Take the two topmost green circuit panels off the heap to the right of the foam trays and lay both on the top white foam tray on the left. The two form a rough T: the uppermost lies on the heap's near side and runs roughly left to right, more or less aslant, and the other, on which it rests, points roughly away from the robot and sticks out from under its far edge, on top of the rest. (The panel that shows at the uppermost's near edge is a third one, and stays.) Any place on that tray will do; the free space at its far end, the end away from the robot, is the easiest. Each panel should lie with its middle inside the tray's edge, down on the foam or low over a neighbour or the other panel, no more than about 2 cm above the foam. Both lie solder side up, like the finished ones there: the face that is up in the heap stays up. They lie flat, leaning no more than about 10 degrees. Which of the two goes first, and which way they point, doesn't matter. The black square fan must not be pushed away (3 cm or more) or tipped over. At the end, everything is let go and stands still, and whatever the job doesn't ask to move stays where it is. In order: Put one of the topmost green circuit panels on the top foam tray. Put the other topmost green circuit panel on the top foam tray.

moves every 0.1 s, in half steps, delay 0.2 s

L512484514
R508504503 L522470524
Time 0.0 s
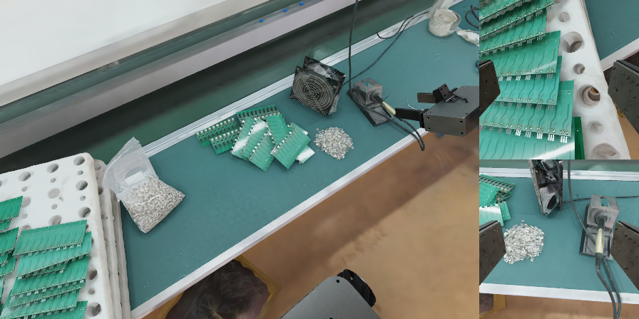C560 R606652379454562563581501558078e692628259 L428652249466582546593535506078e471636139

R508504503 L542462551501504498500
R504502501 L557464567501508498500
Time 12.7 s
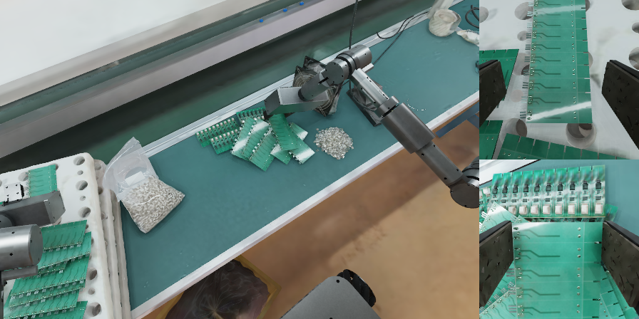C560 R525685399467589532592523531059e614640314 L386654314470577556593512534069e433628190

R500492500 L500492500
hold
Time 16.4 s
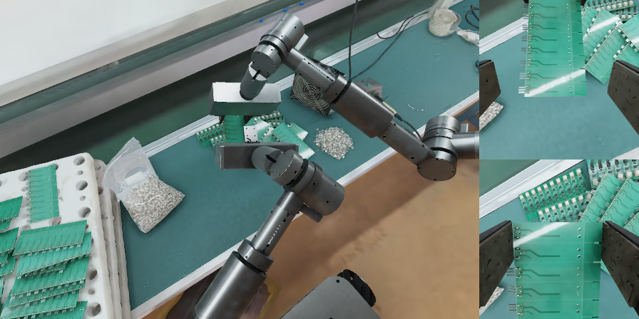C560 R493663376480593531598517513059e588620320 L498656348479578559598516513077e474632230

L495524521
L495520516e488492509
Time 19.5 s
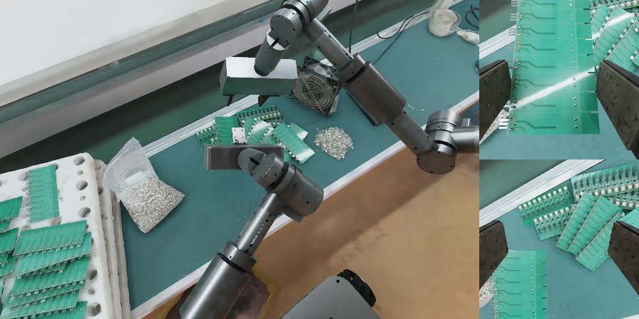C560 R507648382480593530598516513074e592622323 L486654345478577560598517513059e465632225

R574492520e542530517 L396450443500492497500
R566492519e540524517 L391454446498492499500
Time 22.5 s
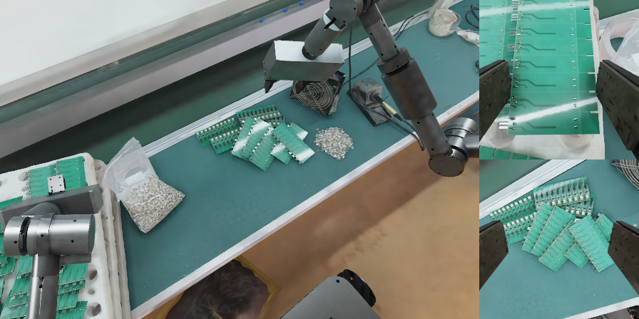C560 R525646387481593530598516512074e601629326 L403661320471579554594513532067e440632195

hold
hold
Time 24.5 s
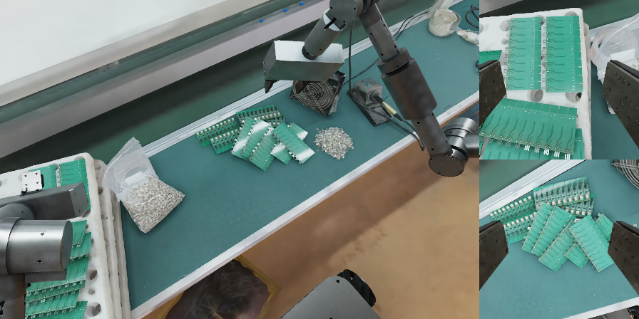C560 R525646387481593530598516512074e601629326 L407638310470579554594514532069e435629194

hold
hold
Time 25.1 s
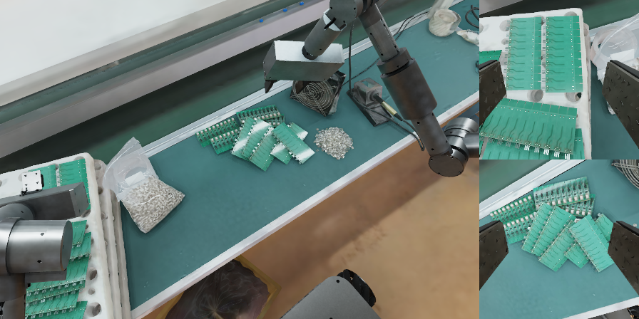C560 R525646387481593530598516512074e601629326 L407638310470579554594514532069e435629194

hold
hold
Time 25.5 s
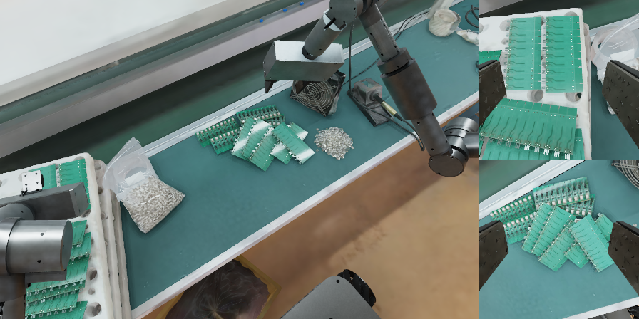C560 R525646387481593530598516512074e601629326 L407638310470579554594514532069e435629194

done
